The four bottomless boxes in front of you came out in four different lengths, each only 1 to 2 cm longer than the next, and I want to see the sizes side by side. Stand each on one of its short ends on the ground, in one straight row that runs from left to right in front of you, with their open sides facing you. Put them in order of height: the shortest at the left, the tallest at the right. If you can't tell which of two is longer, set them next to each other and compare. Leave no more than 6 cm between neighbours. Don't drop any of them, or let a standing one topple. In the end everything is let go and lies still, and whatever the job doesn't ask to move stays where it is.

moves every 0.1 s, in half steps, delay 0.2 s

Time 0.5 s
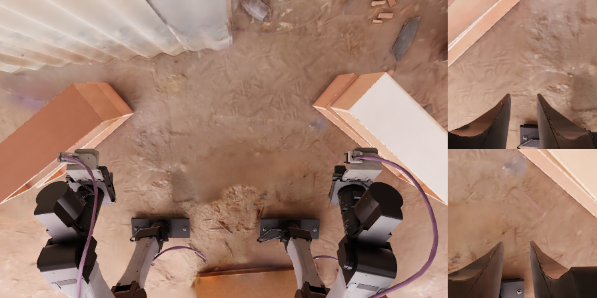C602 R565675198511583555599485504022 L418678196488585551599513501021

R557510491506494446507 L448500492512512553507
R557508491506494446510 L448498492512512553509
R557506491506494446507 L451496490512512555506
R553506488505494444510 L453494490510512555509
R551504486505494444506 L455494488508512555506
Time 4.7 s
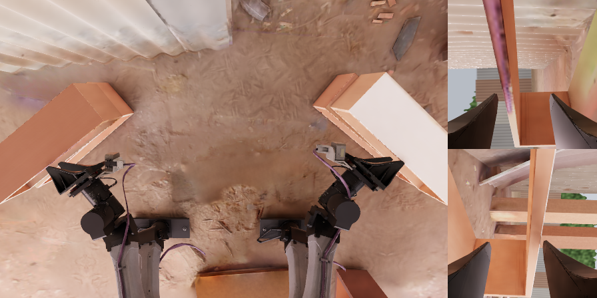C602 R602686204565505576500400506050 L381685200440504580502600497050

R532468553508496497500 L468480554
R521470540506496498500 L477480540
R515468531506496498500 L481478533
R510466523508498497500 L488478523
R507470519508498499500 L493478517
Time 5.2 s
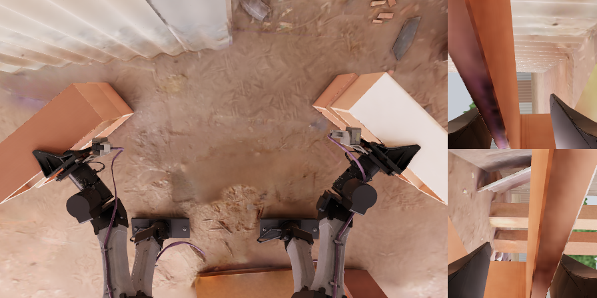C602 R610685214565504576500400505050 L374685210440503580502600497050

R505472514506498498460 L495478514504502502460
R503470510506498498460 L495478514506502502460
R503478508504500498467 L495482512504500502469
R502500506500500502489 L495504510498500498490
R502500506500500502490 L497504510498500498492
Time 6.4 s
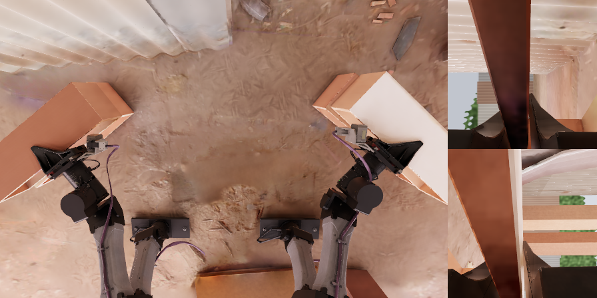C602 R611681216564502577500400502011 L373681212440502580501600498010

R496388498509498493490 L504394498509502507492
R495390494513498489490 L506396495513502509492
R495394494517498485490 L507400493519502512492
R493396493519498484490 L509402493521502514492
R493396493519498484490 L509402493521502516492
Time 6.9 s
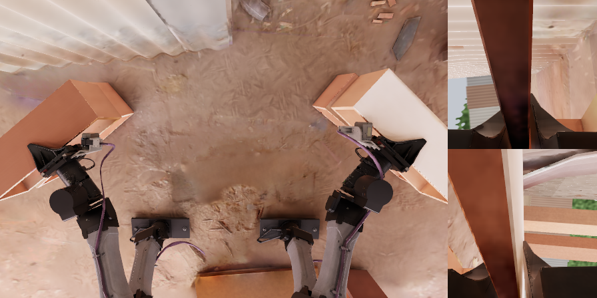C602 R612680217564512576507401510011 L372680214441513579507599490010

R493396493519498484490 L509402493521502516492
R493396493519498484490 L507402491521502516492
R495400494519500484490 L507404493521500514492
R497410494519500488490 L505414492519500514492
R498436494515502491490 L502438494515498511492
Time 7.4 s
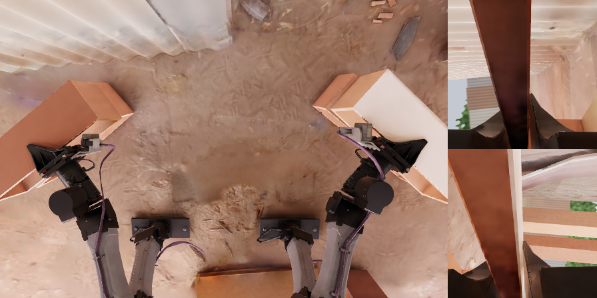C602 R611677217563510577504401510011 L372677214441511580506599491010

R500470496508502497490 L500474496507498507492
hold
R502514500 L498514502
R502514500 L498514502
R502514500 L508506501496500498492
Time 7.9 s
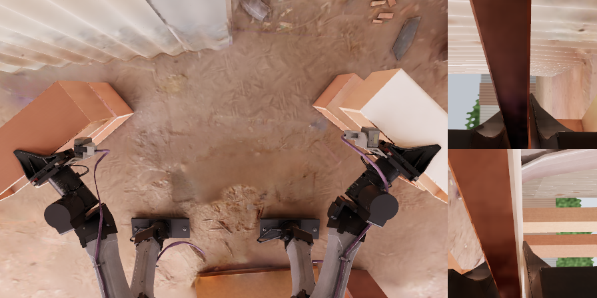C602 R611665217563500577498400501011 L373666213441500581500600500010

R502514502 L520500502494500496492
R502512502 L540486503492502495492
R500512502 L554460500498504496492
R500512504 L565432495504504496492
R500510502 L569420492506502497492
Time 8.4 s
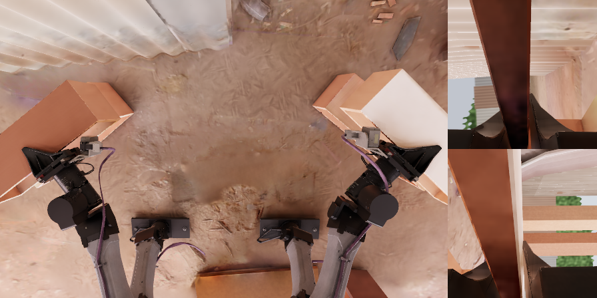C602 R611666216564501577499400502011 L377670214442509581504600491010

R500510502 L569424492506500495492
R500510502 L567438491505498490492
R500508502 L565452491501496488492
R500508502 L565458491499496486492
R500508502 L565460491501496484492
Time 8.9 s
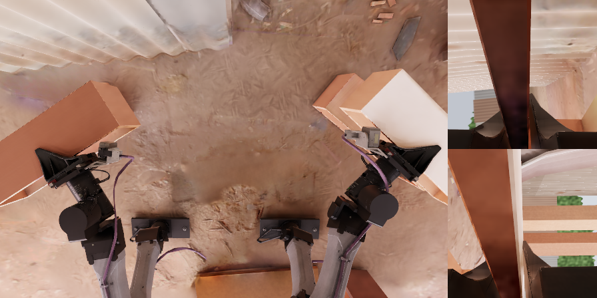C602 R611666216564501577499400502011 L395658215448514585506599487010

R500508502 L567460493501494482492
R500506502 L566470497502494478492
R500504502 L566482503500492476492
R500504500 L567500512496492474492
L571512516494494471492
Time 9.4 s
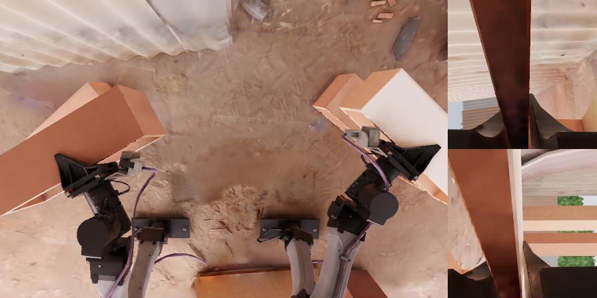C602 R611666216564501577500400502011 L410648215454519587513598486010

L571518516496494470492
L569518516501494468492
L565520515501492466492
L563524515501492468492
L565532517503492466492
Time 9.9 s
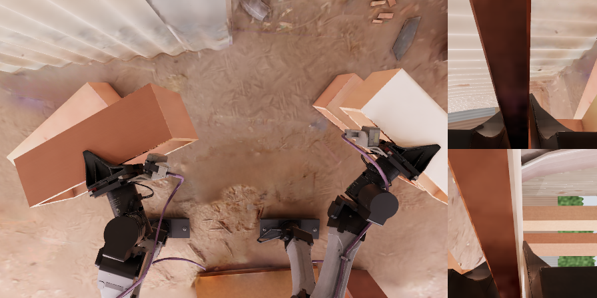C602 R611666216564501577500400502011 L427646217462528588528594482010

L569538518505494464492
L571546520505494462492
L573550520505496462492
L572554522507494460492
L574554524509496459492
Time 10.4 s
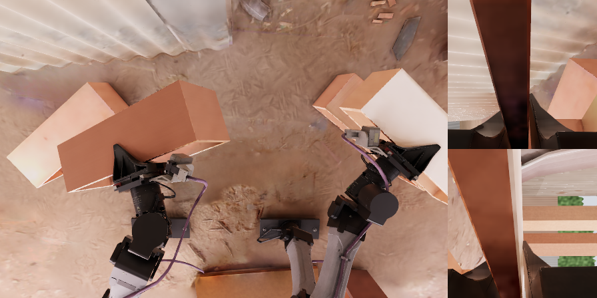C602 R611667216564501577500400502011 L443649220472532591546587484010

L574562524510494457492
L572578524505496458492
L572596526503496460492
L574604526501496462492
L576606526501498462492
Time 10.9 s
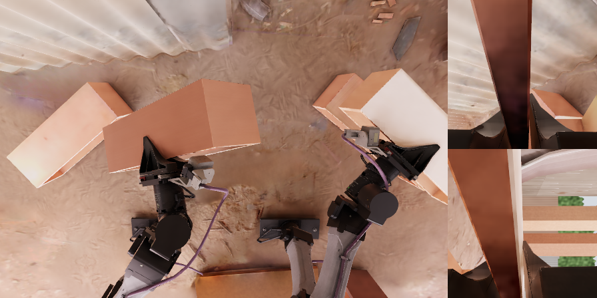C602 R611667216564502577500400502011 L458650225483525595568573493010

L574602524503496460492
L572600522503496460492
L570600522503496460492
L568602522503496460492
L568602522503496458492
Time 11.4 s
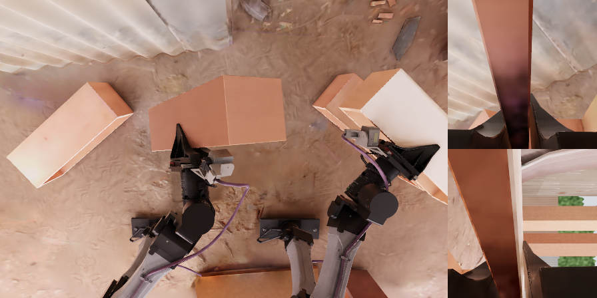C602 R611667216564502577500400502011 L475660231493516598584554498010

L567602519503496458492
L567602517503498458492
L569602518503498458492
L567602517503498460492
L565602515503500460492
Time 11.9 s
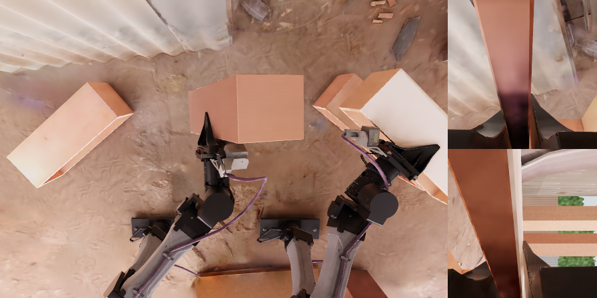C602 R611667216564502577500400503011 L489670236497506600595531501010

L555598513501500464492
L544588508498500470492
L534582505498500474492
L528574502498500476492
L526570500496500480492
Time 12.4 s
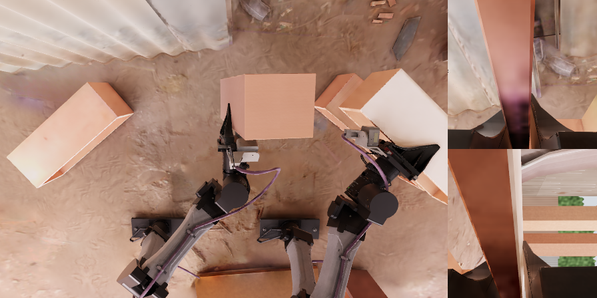C602 R611667216564502577500400503011 L499678240498498600599515502010

L524568498493502481492
L518562497493502483492
L516560497495502486492
L514560495495502486492
L514564495493502485492
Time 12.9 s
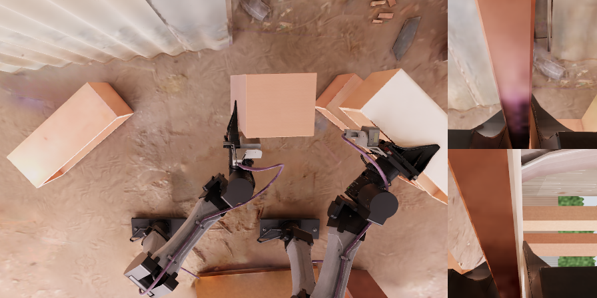C602 R611667216564502577500400503011 L502682241498495600600508503010

L514568495491504487492
L514564495493504487492
L513558493493504489492
L511552493493504489492
L509548491493504489492
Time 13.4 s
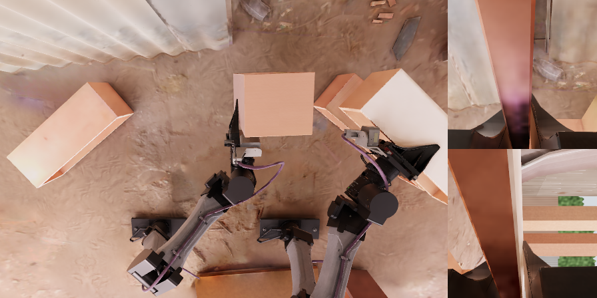C602 R611667216564502577500400503011 L503685242497494600600505504010

L509548491493504489492
L509548493491504489492
L508542495493504491492
L508526497495502492492
L506514498497502494492
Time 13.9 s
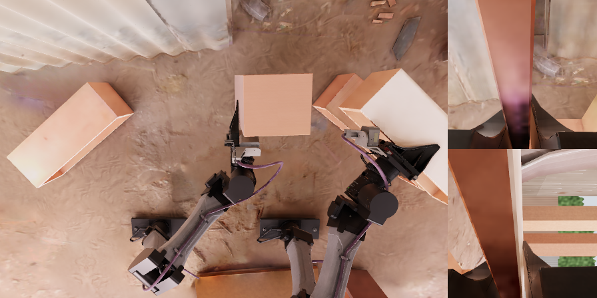C602 R611667216564502577500400503011 L503689241497496600600504503010

L504502498
hold
hold
hold
hold
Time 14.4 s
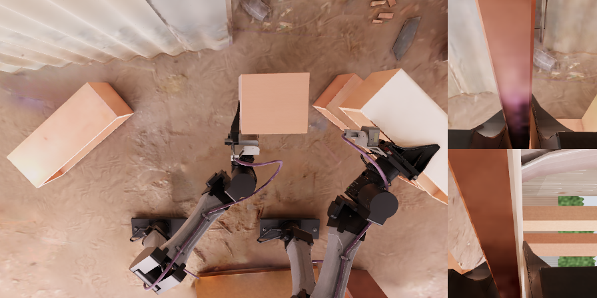C602 R611667216564502577500400503011 L504691241497498600600500503010

L500496500
L500496500
L502506504
L501514508
L503528510
L501540512498500502492
L499546508
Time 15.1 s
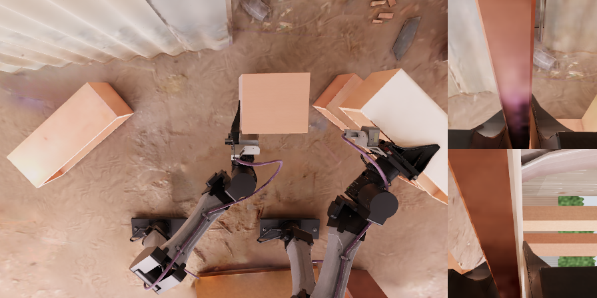C602 R611667216564502577500400503011 L505692241498498600600500502010

L498544506
L498534504
L498526506
L498516504500498498538
L498512504500498500538
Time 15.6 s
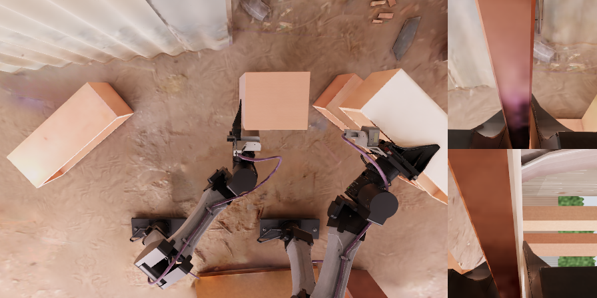C602 R611667216564502577500400503011 L505698241499499600600502501010

L494522503496498506526
L492534503493498513500
L492534503493498513500
L492536503491498515500
L494536502491498515500
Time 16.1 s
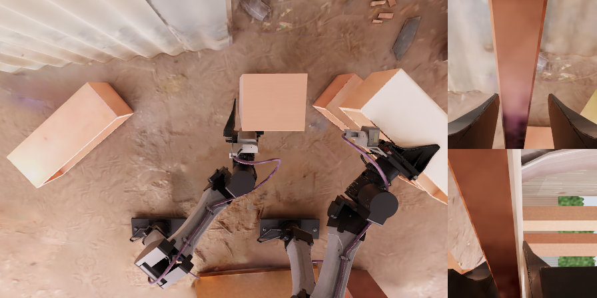C602 R611667216564502577500400503011 L506695242499495600600494501047

R491496489500498502490 L495532488493498513500
R484490479498496504490 L494526473495498512500
R473482462498494506490 L494526449495498510500
R464468453502492506490 L494520427496498506500
R454460446503490508490 L493504415
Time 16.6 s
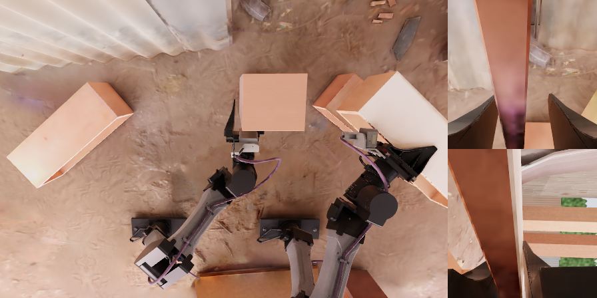C602 R610668214564506577502400507011 L506698240499497600600498501047

R448460444503488512490 L487496415
R444464445501486514490 L478502428498492502500
R444460447503486516490 L471510439496492506500
R442448451507484517490 L451516458493490513500
R442434453511484517490 L435520467488490519500
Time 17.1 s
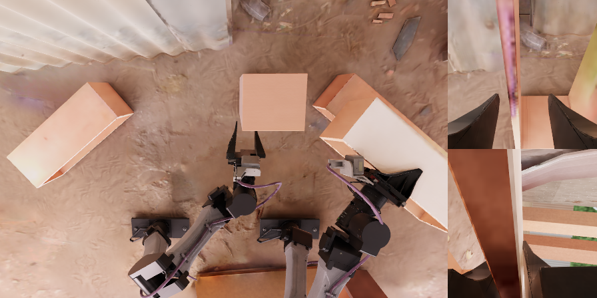C602 R601666201558517580509401514011 L507698225502498600600499498047

R438422453513484517490 L418522473486490525500
R436424453513484517490 L410520477486490529500
R439436459512484519490 L401520480487488531500
R443446463512486521490 L399524480487486535500
R444456471510486525490 L402528476487486537500
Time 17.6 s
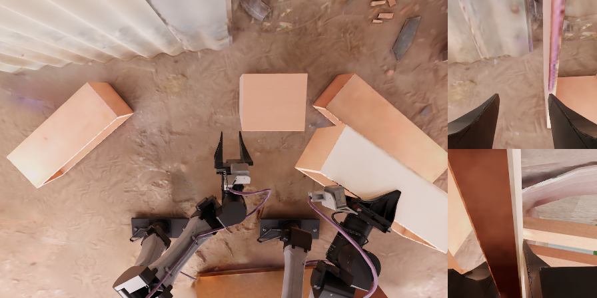C602 R589661189546526584519404520011 L495700219498505600599511502047

R442462475508486527490 L402528476487486539500
R439466481510484531490 L400528474487486541500
R435470483509484533490 L398526474487484541500
R429478488511484539490 L396526473486484543500
R422484492510484545490 L396528473486482543500
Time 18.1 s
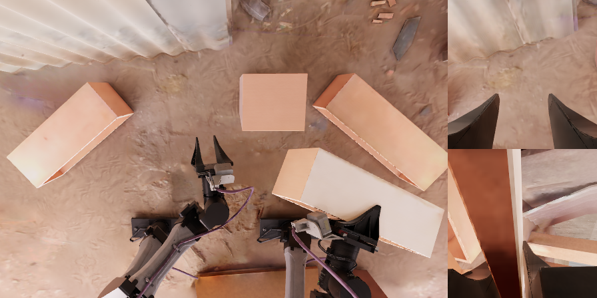C602 R575657182530533590531408524011 L476702214489511599594534507047

R422492498508488549490 L396528473486482543500
R426496500508492553490 L396530471486482545500
R429502504508496553490 L396530471486482545500
R433504507508500555490 L396528471484482545500
R433512513506502555490 L396526471484484545500
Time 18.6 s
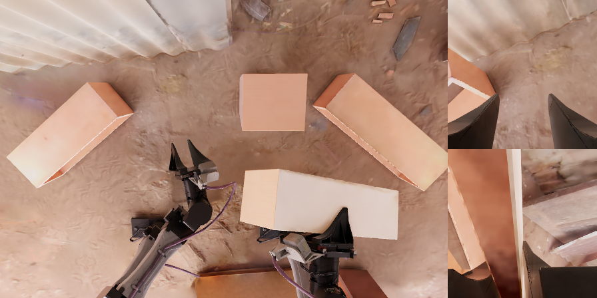C602 R558657181505534594547416528011 L460704211479513597584553512047

R432520519504504554490 L398522472484484543500
R432534523500506552490 L402524472484484545500
R432546525494506548490 L406526472484486543500
R432548527494508548490 L406528472480488545500
R429544528494510548490 L406526472478488544500
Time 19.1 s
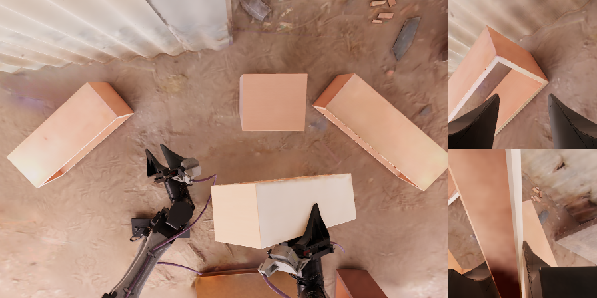C602 R542658183486527595567432529011 L441706207465512593568572516047

R425546528492510546490 L410524475478490544500
R425548528492510544490 L414524475478490544500
R425548530492512544490 L414526473476492544500
R425548530492512544490 L416528473474492544500
R429550532491512541490 L416530475472492544500
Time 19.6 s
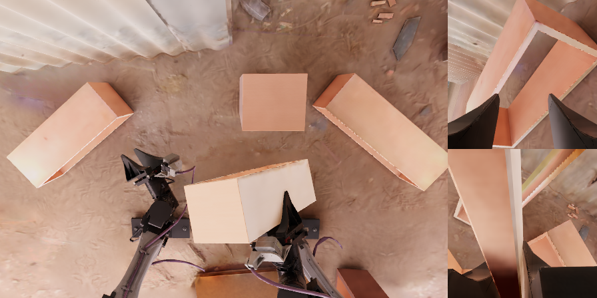C602 R526664188477521595581450531011 L422708202452509587547587517047

R431546532493512542490 L420532477469494542500
R431544536493512540490 L422534476467494541500
R429546538493512540490 L424532478469494542500
R432548543493512536490 L427532480467496539500
R436548547493514534490 L431538480463496537500
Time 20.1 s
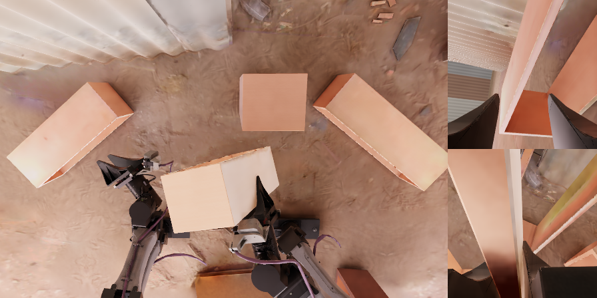C602 R510671194474515595590469530011 L403709198441503581523596513047

R441546553493514532490 L447532484469498530500
R447546556493514532490 L459530487472500524500
R455544561496514528490 L481530490477504514500
R463542565496516526490 L495524492483504509500
R474540572498518524490 L502522494488504503500
